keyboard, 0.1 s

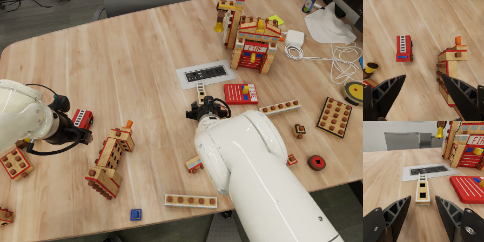R 84 719 505, -5 49 87, 100 1 5, 51. L -313 600 301, 6 96 26, 97 0 -23, 81. Camera 744, 0 86 51, 100 0 0

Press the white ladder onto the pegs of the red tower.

R> f1 w1 x2
